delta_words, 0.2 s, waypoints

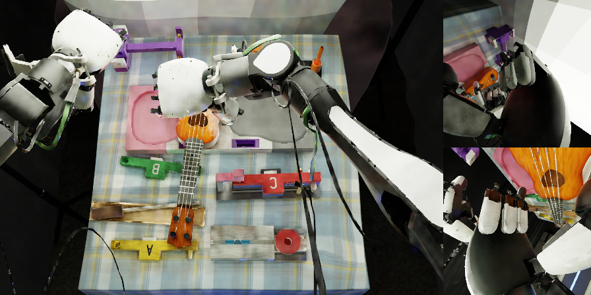R -69 792 360, -4 96 -27, 99 0 -13, 86, tips 37 131 72, 41 19 87, 26 79 3, 39 82 -12, 57 74 -22. L -244 746 413, 9 100 2, 38 -5 92, 85, tips 17 -128 83, 20 -20 91, 19 -76 14, 35 -76 4, 52 -75 -7. Camera 869, -3 94 34, 100 3 0

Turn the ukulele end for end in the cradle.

R left 1 up 1 cw 1 open 5t500499500 L left 29 up 12 away 12 tipnear 4 ccw 9 tipright 3 open 6t500501500i500499500
